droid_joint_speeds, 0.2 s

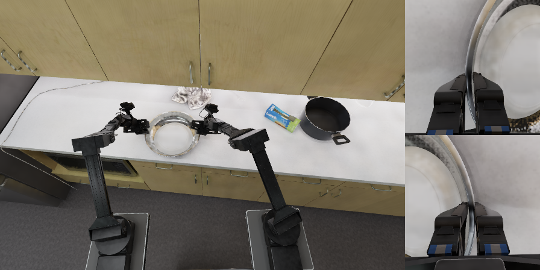R joints 25 57 -16 26 26 10, 530 -15 56, 31 34 -89, -7 -92 -38, 8. L joints 8 52 -12 -36 43 33, 541 275 64, 23 -38 -90, -6 -92 38, 7. Camera -95 -22 1078, 51 -1 -86, -5 -100 -1

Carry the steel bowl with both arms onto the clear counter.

[-0.01, 0.00, -0.01, 0.00, 0.01, 0.00, 1.00, 0.01, 0.00, -0.01, 0.01, 0.01, -0.01, 1.00]
